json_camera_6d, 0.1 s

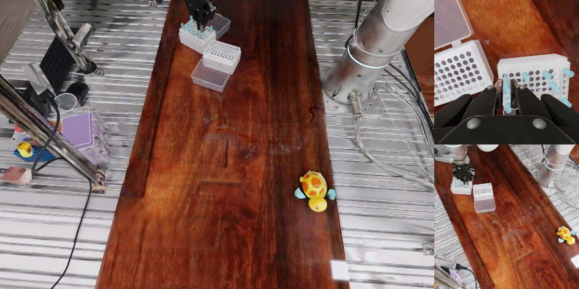R -55 -409 859, 0 45 89, -73 -61 30, 9. Camera 691, 0 -45 -89
{"arm": {"position": [-0.055, -0.409, 0.859], "rotation": [-0.679, 0.658, -0.327, -0.735, -0.606, 0.304], "gripper": 0.009}}

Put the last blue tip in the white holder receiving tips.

{"arm": {"position": [-0.052, -0.403, 0.871], "rotation": [-0.678, 0.659, -0.324, -0.735, -0.605, 0.307], "gripper": 0.000}}
